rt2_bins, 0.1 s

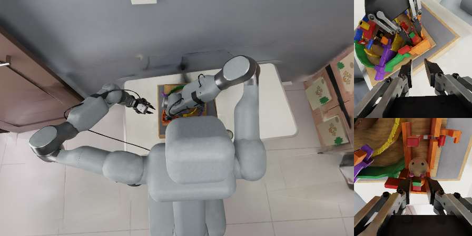R 344 101 150, 9 23 -97, -99 9 -7, 27. L 367 178 204, -3 -58 -82, -81 49 -31, 22. Camera -43 50 1316, 31 -1 -95, -5 -100 0

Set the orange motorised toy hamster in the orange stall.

0 128 128 127 128 128 128 255 128 128 128 128 128 128 197
